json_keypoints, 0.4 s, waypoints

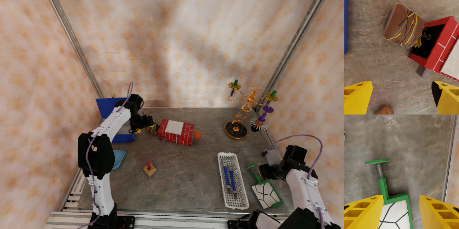R 230 -426 108, 42 -14 -90, 11 -97 20, 45. L 446 205 146, 27 -24 -93, 25 -92 31, 74. Camera -86 24 823, 69 3 -72, 4 -100 -1
{"right": {"points": [179.9, -410.0, 215.2, 226.6, -394.6, 101.0, 233.9, -458.0, 114.0]}, "left": {"points": [414.2, 234.0, 258.2, 458.1, 162.0, 160.6, 434.2, 248.7, 131.6]}}

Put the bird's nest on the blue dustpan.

{"right": {"points": [175.7, -408.4, 196.2, 205.3, -388.1, 77.1, 216.5, -451.8, 87.0]}, "left": {"points": [431.4, 212.9, 247.1, 493.8, 162.6, 144.4, 435.6, 242.0, 120.2]}}
